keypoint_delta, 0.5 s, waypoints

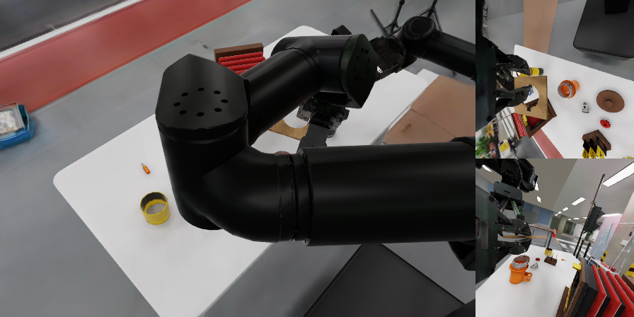R 162 552 645, -86 17 -47, 0 94 33, 7. L 184 564 579, 10 83 56, -94 -11 33, 31. Camera 789, 0 77 63, 100 0 0

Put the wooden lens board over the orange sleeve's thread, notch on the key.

R524498510499503504498490499 L499480487495499501504500498
